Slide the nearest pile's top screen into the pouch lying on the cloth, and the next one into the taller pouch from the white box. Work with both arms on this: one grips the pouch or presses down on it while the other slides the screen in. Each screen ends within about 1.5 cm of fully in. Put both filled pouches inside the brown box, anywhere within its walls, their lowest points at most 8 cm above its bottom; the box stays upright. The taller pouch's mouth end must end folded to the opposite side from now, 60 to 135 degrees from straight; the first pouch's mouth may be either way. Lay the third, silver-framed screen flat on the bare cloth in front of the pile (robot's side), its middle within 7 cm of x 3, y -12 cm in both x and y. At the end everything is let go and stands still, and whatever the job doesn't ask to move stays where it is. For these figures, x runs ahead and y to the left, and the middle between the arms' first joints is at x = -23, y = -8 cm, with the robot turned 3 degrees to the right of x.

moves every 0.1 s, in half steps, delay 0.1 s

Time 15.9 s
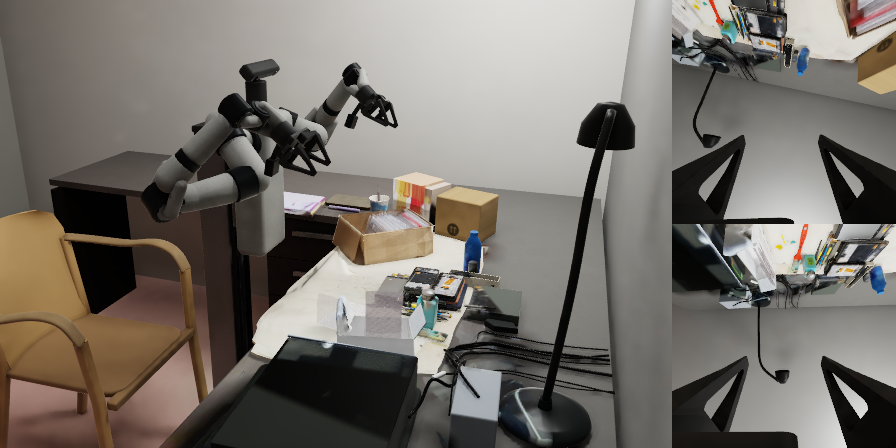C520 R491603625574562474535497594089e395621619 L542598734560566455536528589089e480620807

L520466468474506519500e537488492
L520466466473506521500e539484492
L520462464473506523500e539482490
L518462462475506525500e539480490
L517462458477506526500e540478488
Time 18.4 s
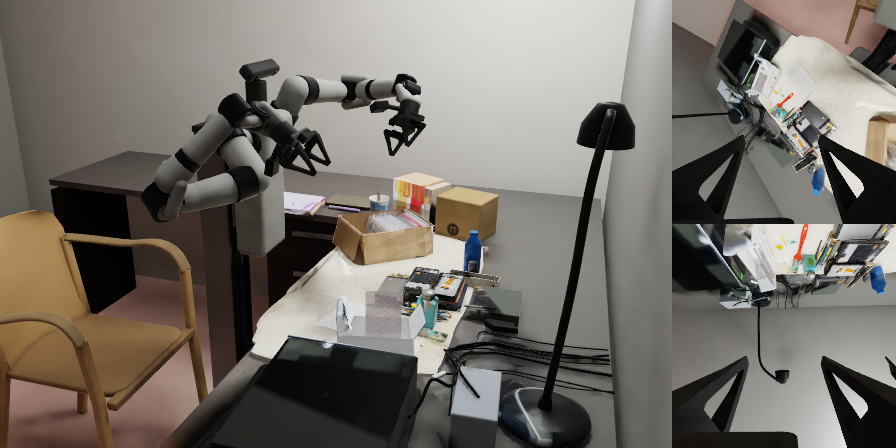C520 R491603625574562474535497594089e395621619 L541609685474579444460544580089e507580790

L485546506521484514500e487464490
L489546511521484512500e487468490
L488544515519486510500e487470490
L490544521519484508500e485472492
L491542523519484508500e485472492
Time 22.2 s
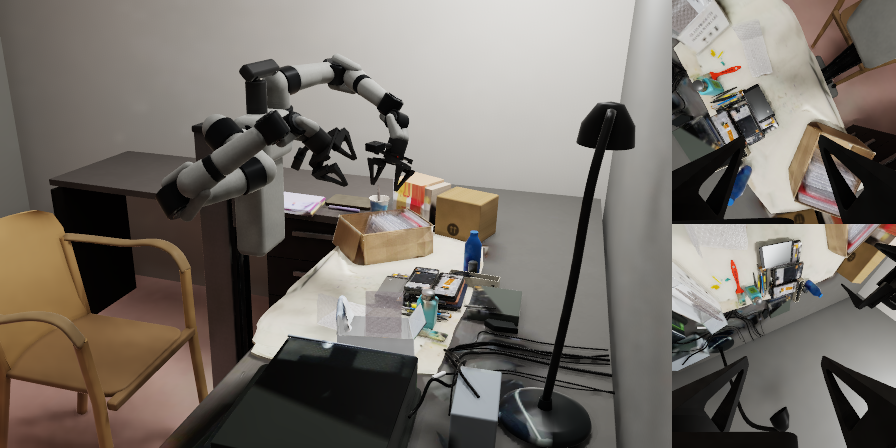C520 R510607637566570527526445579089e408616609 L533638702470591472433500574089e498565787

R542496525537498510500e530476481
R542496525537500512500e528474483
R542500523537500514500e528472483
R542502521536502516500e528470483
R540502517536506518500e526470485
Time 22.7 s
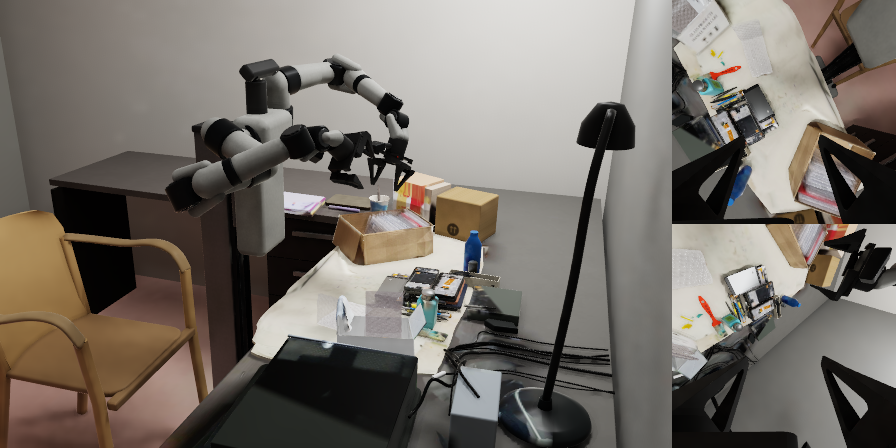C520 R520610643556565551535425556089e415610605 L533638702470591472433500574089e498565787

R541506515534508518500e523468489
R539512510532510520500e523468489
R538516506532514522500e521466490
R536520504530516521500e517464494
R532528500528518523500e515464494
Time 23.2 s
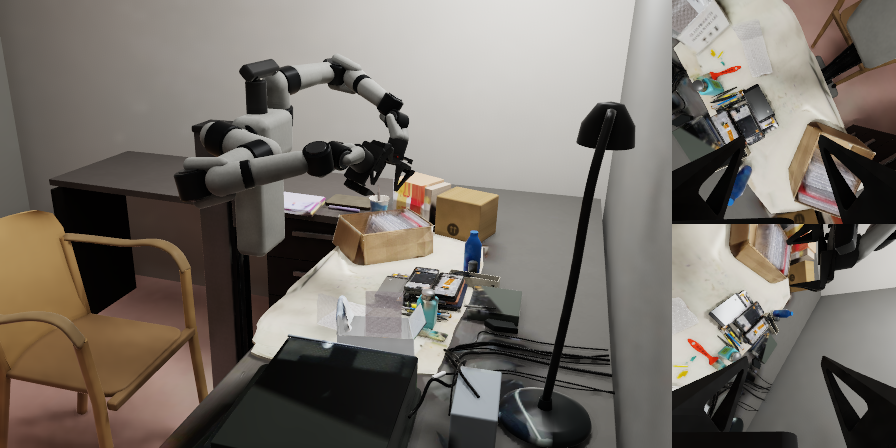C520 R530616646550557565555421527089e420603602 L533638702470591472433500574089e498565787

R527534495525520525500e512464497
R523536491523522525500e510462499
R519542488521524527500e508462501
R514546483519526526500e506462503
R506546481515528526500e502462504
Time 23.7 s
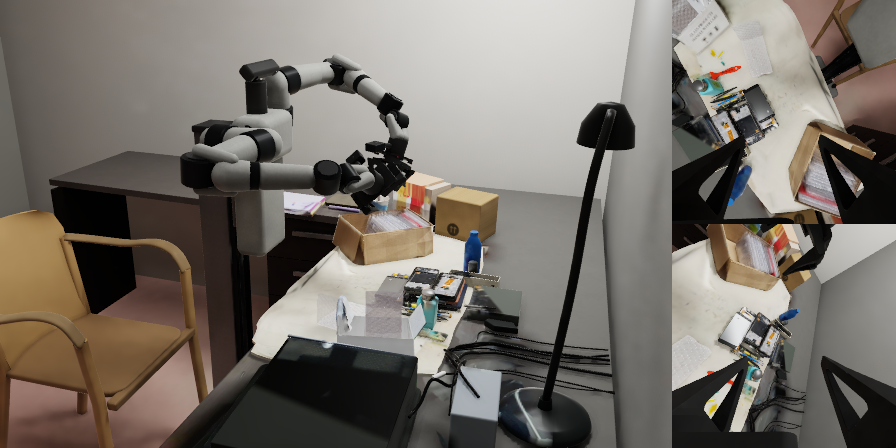C520 R534629645549554568576435497089e422595602 L533638702470591472433501574089e498565787

R499552476513528526500e500464504
R491560475511528527500e497466506
R483562472509530527500e495466508
R479554470507530525500e493464509
R469558470507528527500e491466511
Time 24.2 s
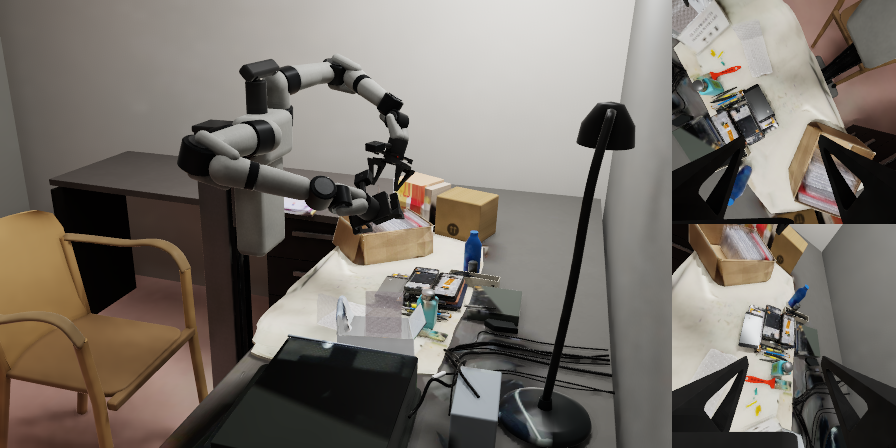C520 R531646639551560562586458469089e422587603 L533638702470591472433501574089e498565787

R463558470505528525500e491470511
R464550466500530522500e489470511
R455552469499528524500e487472513
R446554478501524524500e487476513
R446548480502524522500e487478513
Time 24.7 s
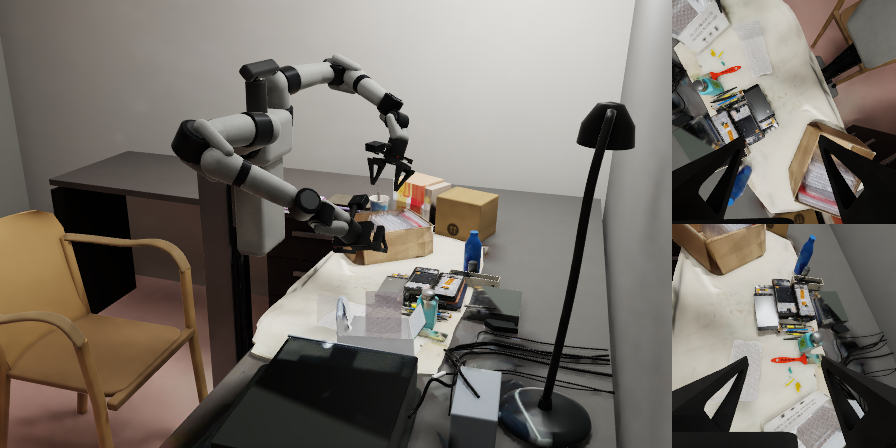C520 R518663633549570552583480447089e419581606 L533638702470591472433501574089e498565787

R450540478500522518500e486478515
R448536480498520518500e486480515
R450534480496520518500e487482513
R454528477496518516500e487482513
R458524483498516514500e489486511
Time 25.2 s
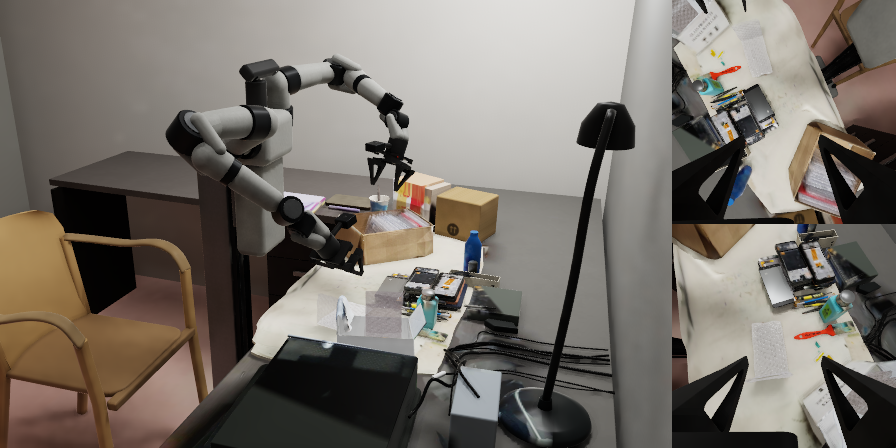C520 R504673631545578544575495434089e416577609 L533638702470591472433501574089e498565787

R462520484497514512500e489488511
R467516486497512510500e491488509
R474512485497510508500e491490507
R481508488498508504500e493494505
R487506490e496496504
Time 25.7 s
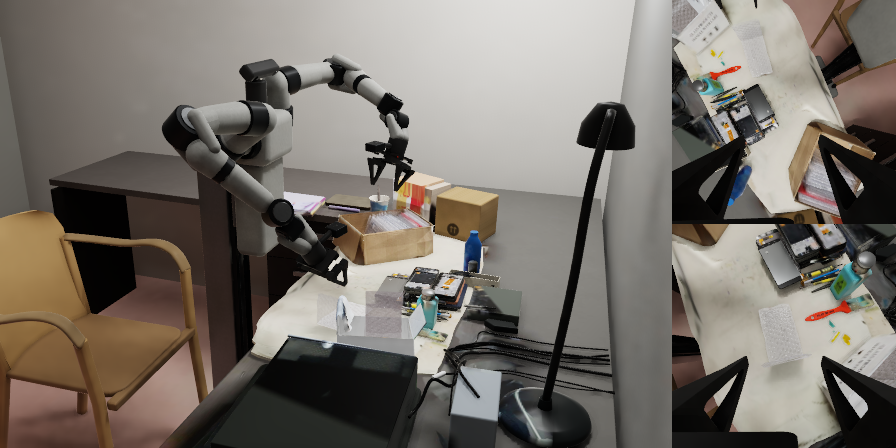C520 R496678629542581540569500428089e414575610 L533638702470591472433501574089e498565787

R495500491e498498502
R499500492
R501500494
R501500494
R500500496
R500500496
R500500496
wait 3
R500504498499514506500
R502508498499528510500
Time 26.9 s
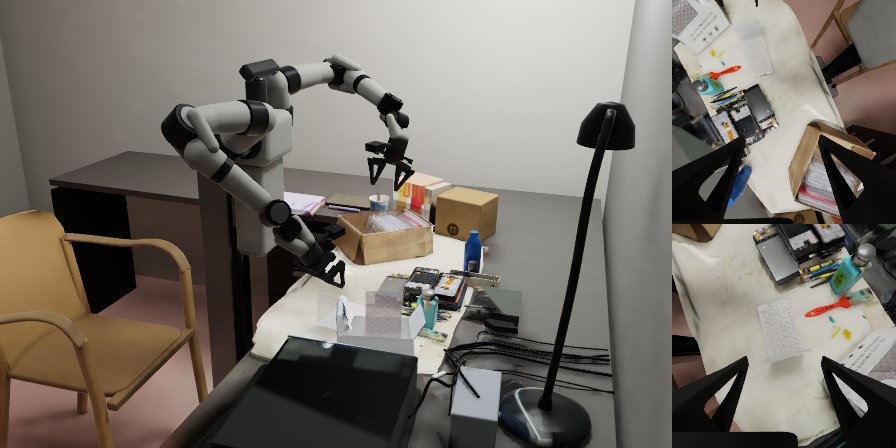C520 R495679627543583536565500424089e414575611 L533638702470591472433501574089e498565787

R504506504499534510493
R505506513499532508493
R505508513499532510492
R507508511501532510500
R507506513501532508494
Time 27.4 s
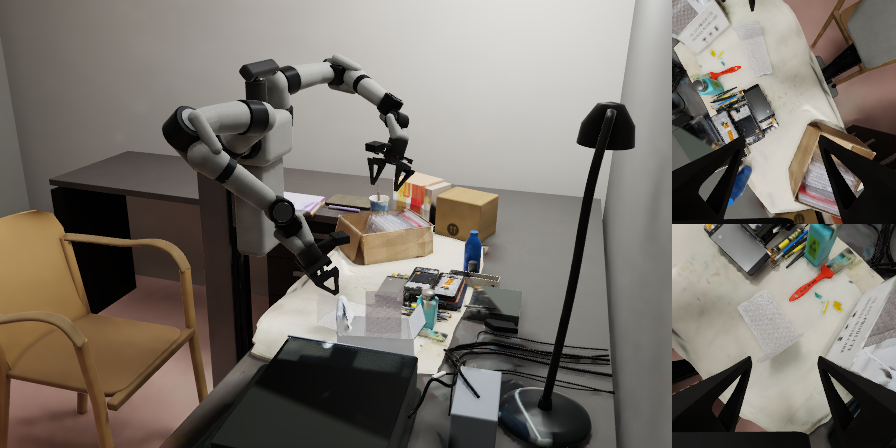C520 R495681625544588519537502407078e415577610 L533638702470591472433501574089e498565787

R505508513501532508500
R504508515501530510493
R505508513501530510496
R507508511499532508494
R505510511499532510500
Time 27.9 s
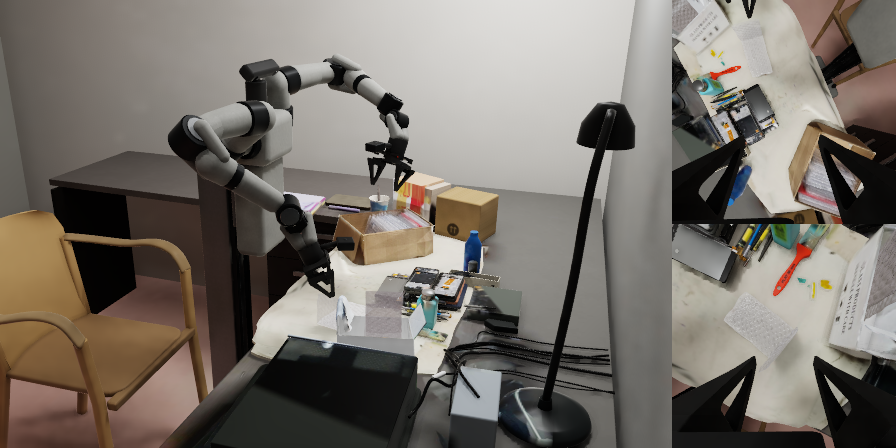C520 R496683625541591504505502400069e420579609 L533638702470591472433501574089e498565787

R503514508503528510493
R518498502498516502500
R539482492490518497500e608416546
R538488488488522501500e625416554
R534494482485526504500e626430558
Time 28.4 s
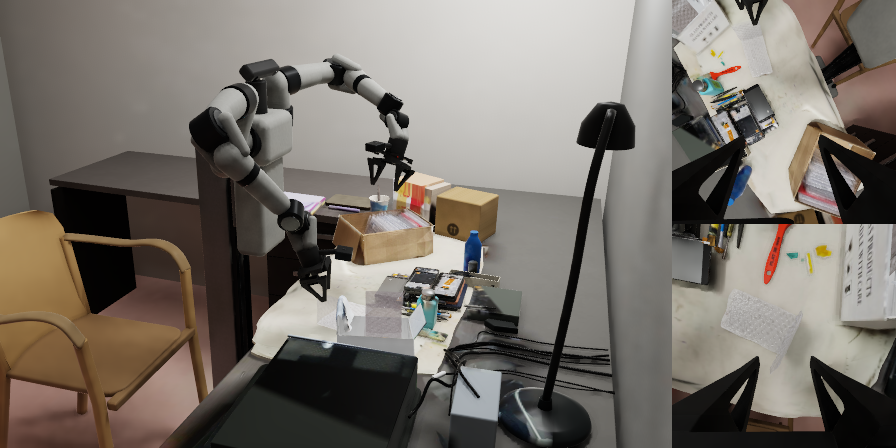C520 R491689628532595499480506402062e433575613 L533638702470591472433501574089e498565787

R542496487488520501490
R531510508496516502490
R503526508499508506487
R495528506500500504493
R495526508
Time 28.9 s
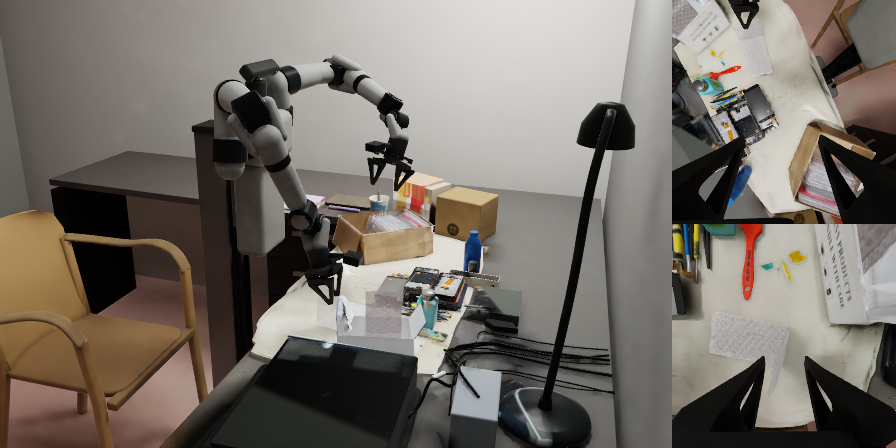C520 R497691625530595490467500406044e451569620 L533638702470591472433501574089e498565787

R495522506
R497518506
R497518506
R497518508
R497516506
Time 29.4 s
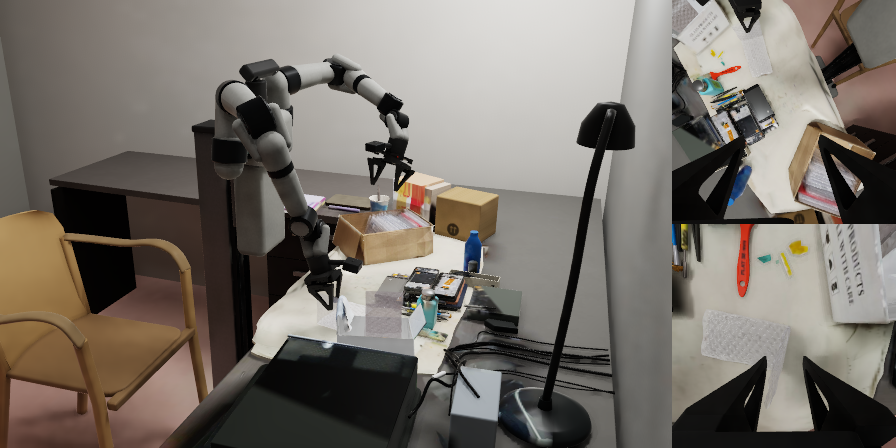C520 R497695625529595490467500406044e453572620 L533638702470591472433501574089e498565787

R499510506500498500460
R499506506500498500460
R499504508500498500471
R497504508500498502491
R495504508502498502491
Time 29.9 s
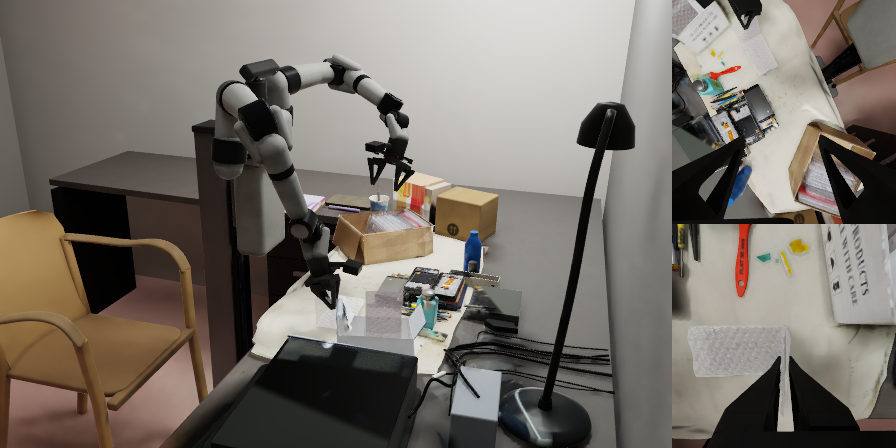C520 R497696625530595489467500406010e454573620 L533638702470591472433501574089e498565787

R495504506502498502491
R496504504
R496504504
R496504504
R496504504
R496504504
R496504504
R496504504
R496504504
R496504504
R496502504
R497474508508496499491 L500500500502498500477
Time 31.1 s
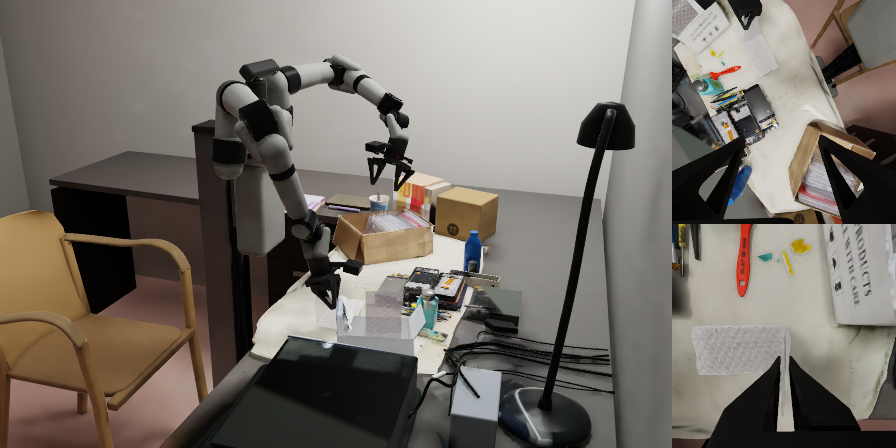C520 R497696626530595489467500406010e452571620 L533638702470591472433501574089e498565787

R497444512516490498491 L500498500502500500477
R505422507519490494491 L500496500500500500489
R514414498517490492491e408460494
R511416505519488494491e404472491
R508420505521492492491
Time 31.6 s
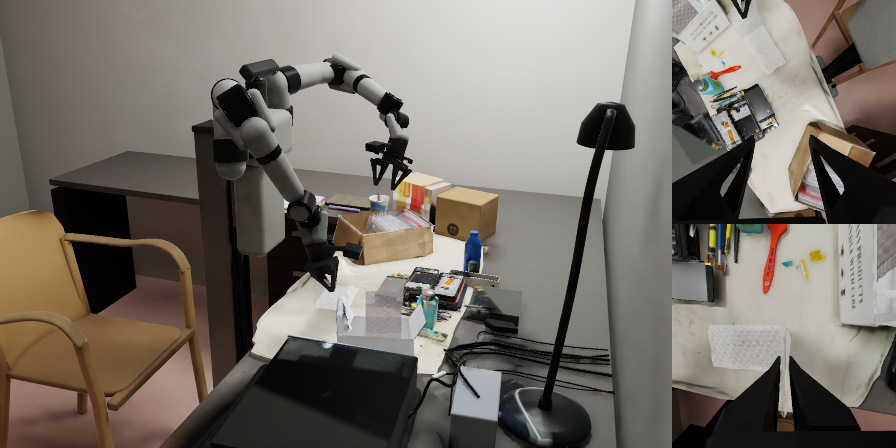C520 R497681629530595508478515404010e439563620 L533638702471592473433500574066e498565787

R504422504519492494491
R511416507519490492491
R515414510519488492491e431494502
R517416512517488488491e430504498
R508426515520490486491
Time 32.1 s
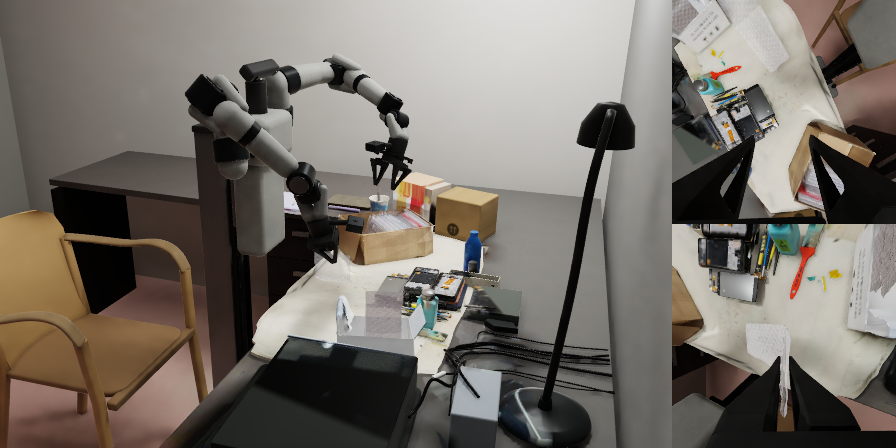C520 R500660631534590527490532406010e424559621 L533637702471591472433500574066e498565787

R492456515515492496491
R515456524508490483491
R524460539507486473491
R525472551506486466491
R523484551504488466491e468518494
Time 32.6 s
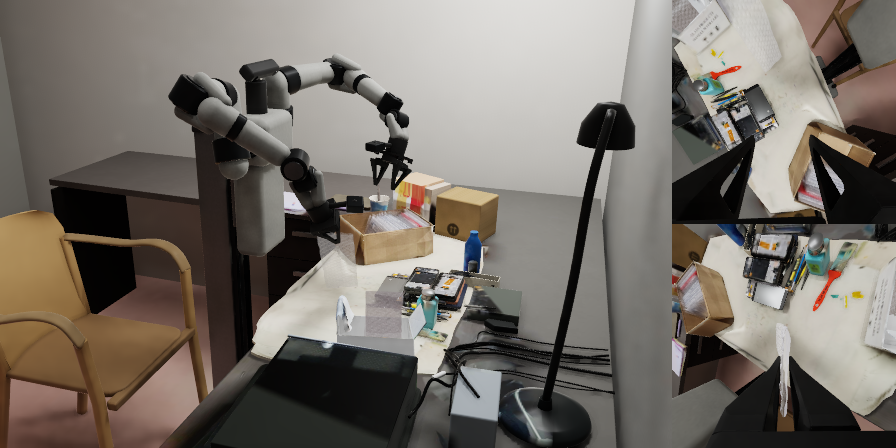C520 R502653639543582538506540408010e415559622 L533637702470591472433500574066e498565787

R518490556504486466491e475522491
R518496552504490466491
R516498554504490468491
R518498556504488468491
R520496555502486468491
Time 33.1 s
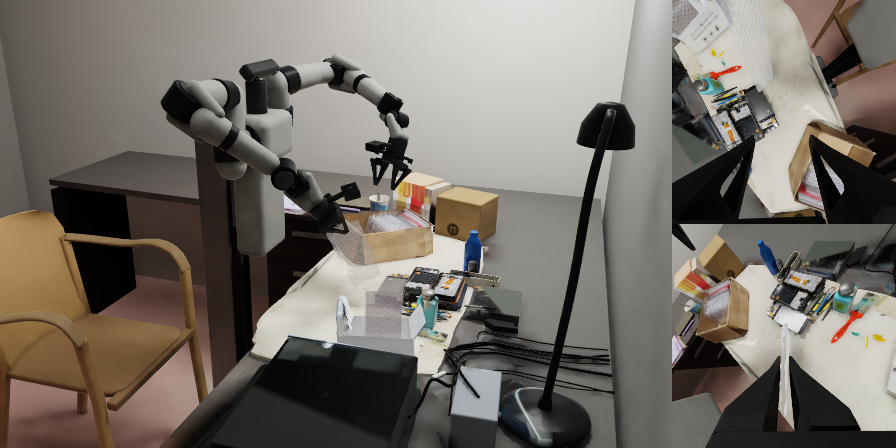C520 R507651652561565545528536411010e413564620 L533637702471591472433500574066e498565787

R518498556502486468491
R519496563504486468491e529532473
R517498562504486468491e536540470
R518500556506490468491
R516502552503490470491
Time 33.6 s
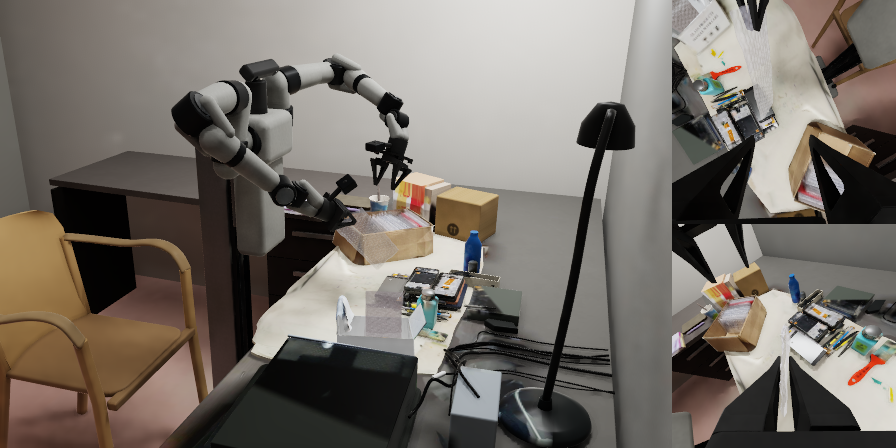C520 R512650667572544554548525416010e422570615 L533637702471591472433500574066e498565787

R518502558502486468491
R518502556502486468491
R518502558502486468491e558562482
R520498559502486468491e556566486
R520498555504488468491
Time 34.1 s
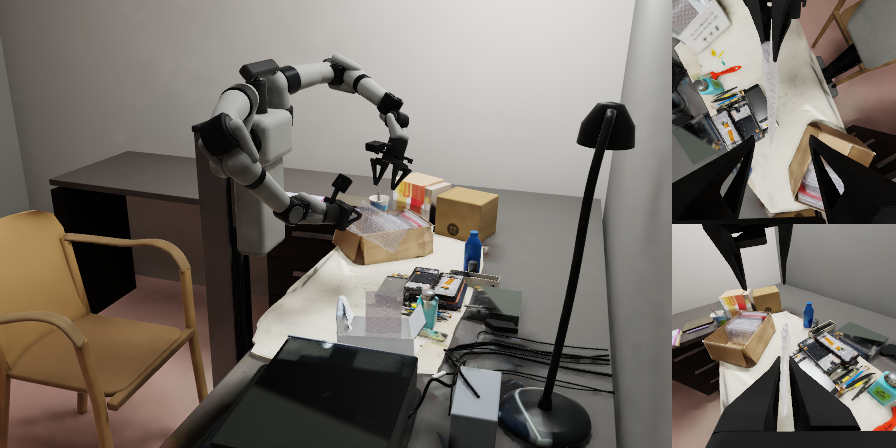C520 R517650681574522563563508423010e436582611 L533637702471591472433500574066e498565787

R520502555504488468491
R516496534502492480491
R506496515503496494491
R504496498 L495520493500500500495
R504494496 L487538489500500500495
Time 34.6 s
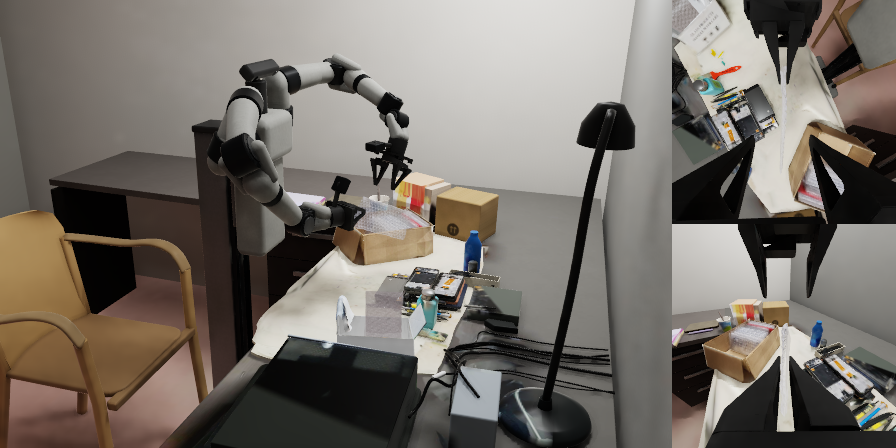C520 R519651689572511568569501427010e445591610 L533638702470591472433501574064e498565787

R504494496e483508494 L485546486500500500492
R504494496e481510492 L487544489500500500495
L493532489
R496502502 L497520494
L497518494500500500495
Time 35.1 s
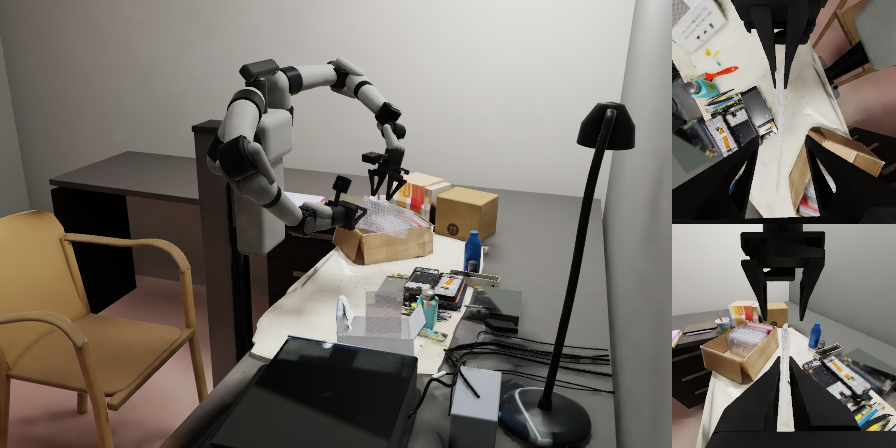C520 R520651688573510568568500427010e443592609 L530646699470591472433500574056e501567785

L497520494500500498495
L497520494
Re483512494 L496518496
Re483514494 L499516494
R498502498 L496518496
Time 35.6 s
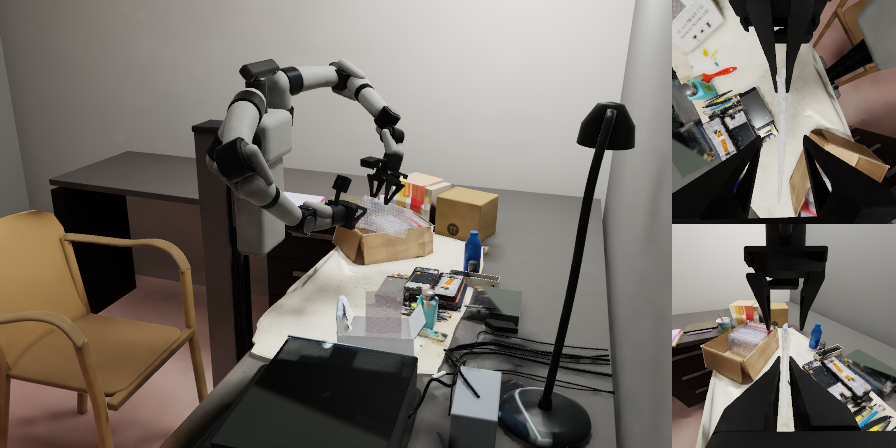C520 R520650688573510568568500427010e442593609 L530649698470591472433500574050e502568785

L496518496
L498514496
L500508496500500498460
L502504498500500498460
L502504498500498498464
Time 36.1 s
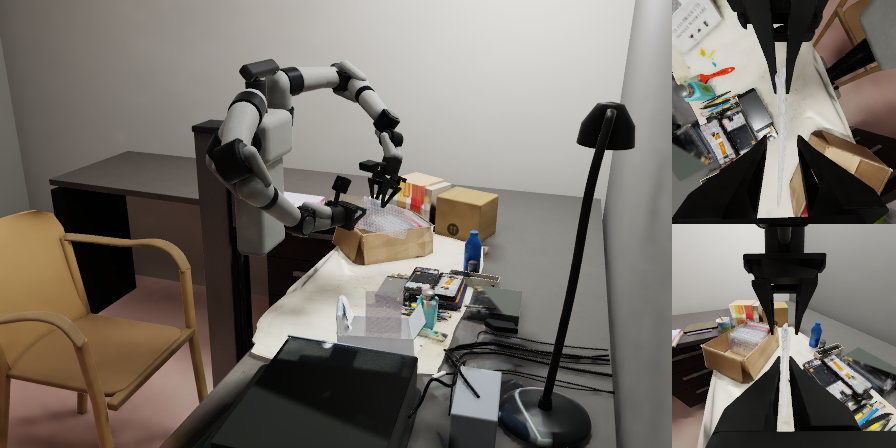C520 R519651688573511568568500427010e441594609 L529650698470591473433500574016e503569784

L502504500500498498485
L502504500500500500491
L500504500500500500491
L500504500500500500491
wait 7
R500498502500500500531
R500498502500500500531
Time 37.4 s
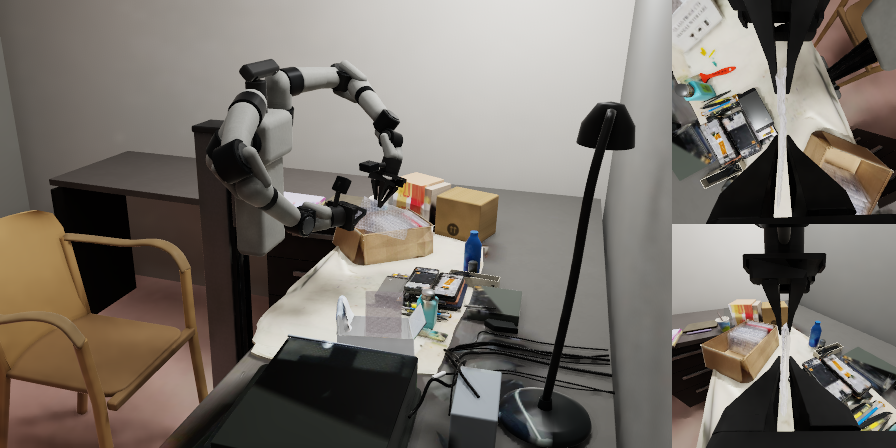C520 R519651688572511568568500427016e441594609 L529651697471592473433500574010e503569784

R500500498500502500524
R501508494498502502506 L502494498
R501508494 L502494498
R500506496
R500504496
R480492478
R460480459
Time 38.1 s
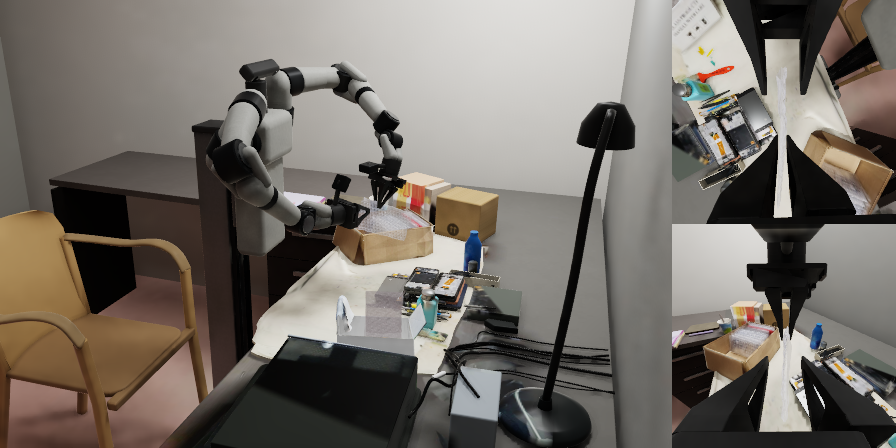C520 R518650687572511568568500427039e439592609 L529652698470591473433500574010e503570784

R462476462
R484498464494496501506
R496518463487490507506
R513542459483486512513
R525556456478486514511
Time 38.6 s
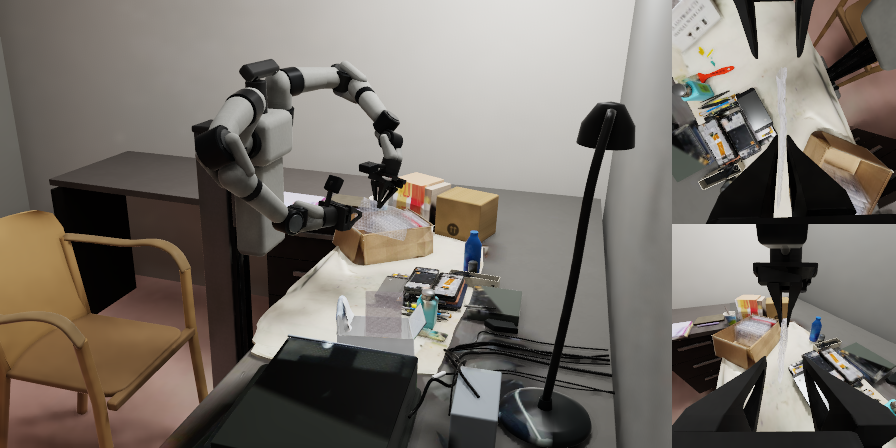C520 R513652678567520571573499432049e432586609 L529652698470591473432500574010e503569784

R523540472485490508506
R520538484487486509510 L496508514507500493491
R524550481483482512510 L493514527511500487491
R525538479485488508506 L493512523509502489491
R525536489485488508509e522518498 L499510526510500487491
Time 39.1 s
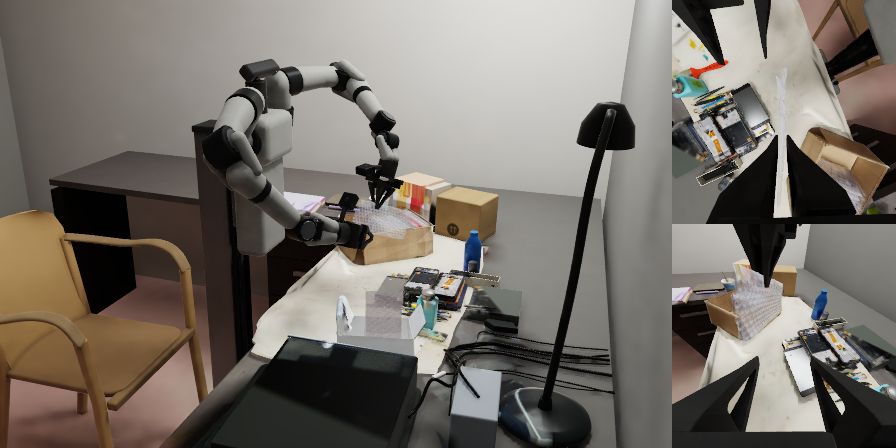C520 R519665670557537573580496440063e437587609 L527654701473594478433499574010e501568785

R530552487481484512509e532524500 L498512532512498483491
R521542490487488509506 L493510523509500489491
R514550500489486513507 L499508524510500487491
R524558499482482514506 L499512530512500483491
R526542499487488509500 L495510524509500489491
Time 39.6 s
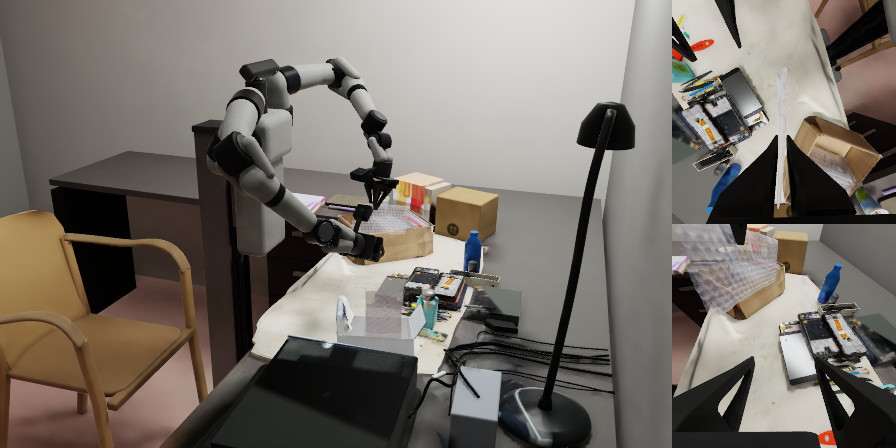C520 R526677666544554572587496450076e444591609 L526657708484598487433499574010e499566786

R523534507489488509507 L501502508503500494491
R522546504487486511507 L506498501
R528542503487486509500
R513524510493492505500
R509520509493494505507
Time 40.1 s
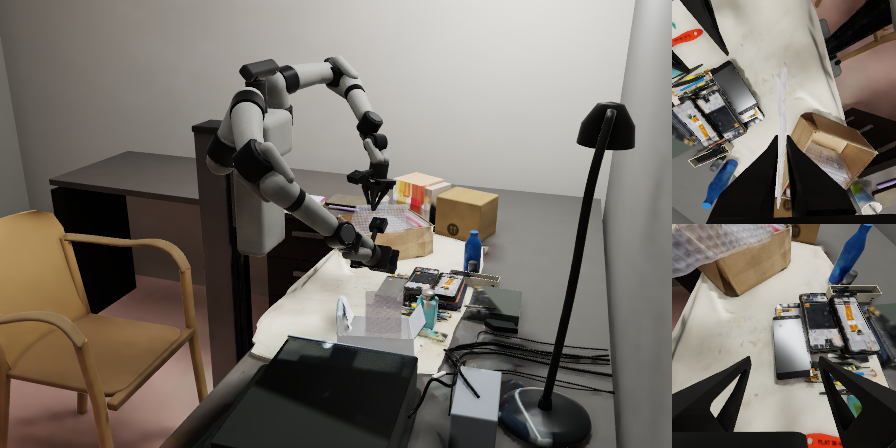C520 R532685666533563570591497459082e453595611 L525657709485598488433499574010e498565786

R510524503493492507507
R514522504493492505500
R511516505496494504500
R505516507498494504500
R506514503498496504500
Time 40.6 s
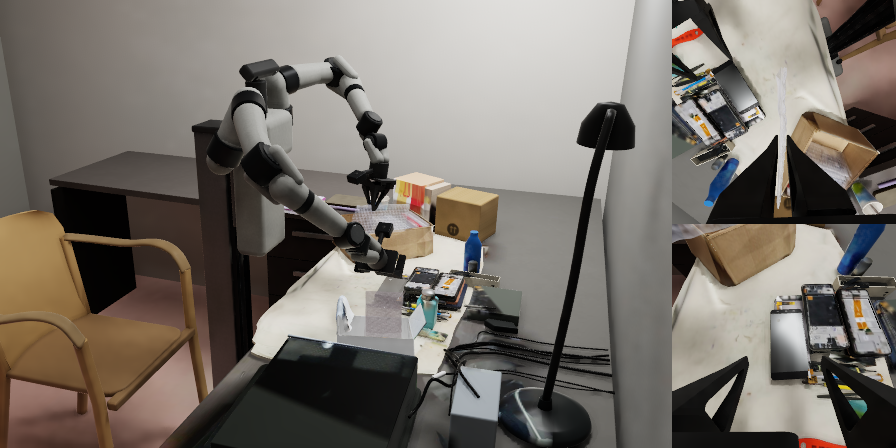C520 R534689666528568568593499463089e457597613 L526657709487598488433500574010e497565786

R506514503496496504500
R506514505496496504500
R506512505
R504508504500498502500
R500506504
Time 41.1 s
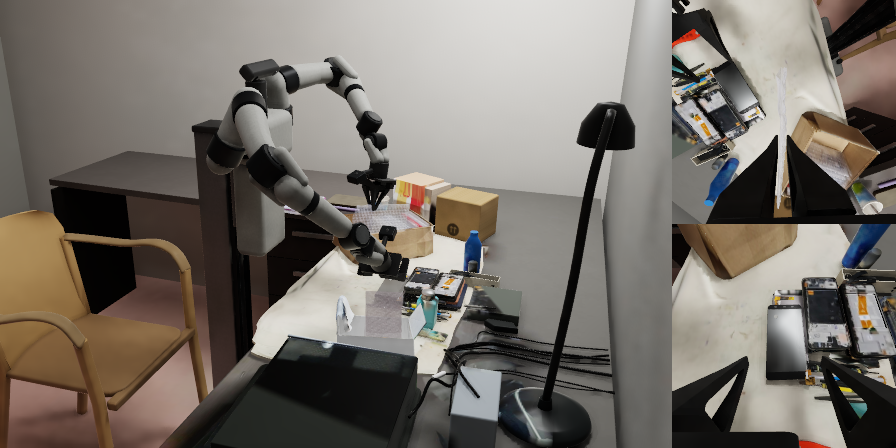C520 R536692666525571566594499465089e460598614 L526657709487598488433500574010e497565786

R500504504
R500502504
R500502504
hold
hold
hold
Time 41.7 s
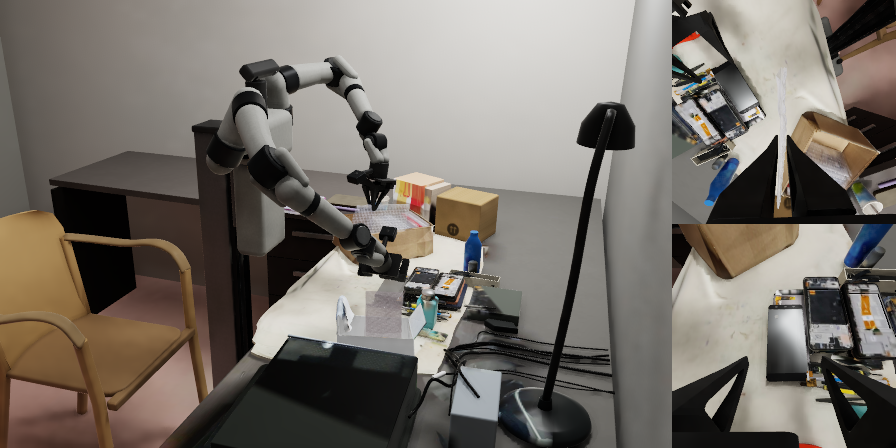C520 R536692666525571566594500465089e460599614 L526657709487598488433500574010e497565786

hold
R505510513498498500484
R509518523498498502484
R514522534500498500475
R516522534502500500485
